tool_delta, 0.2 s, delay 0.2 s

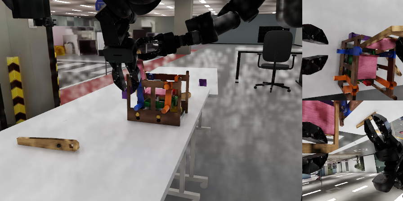R -54 69 940, -88 17 -45, -22 -97 7, 23. L -69 166 769, 12 87 48, 97 0 -23, 26. Camera 318, 0 27 96, 100 0 0

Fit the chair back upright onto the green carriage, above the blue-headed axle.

R499486500500500500477 L500500500500500500501
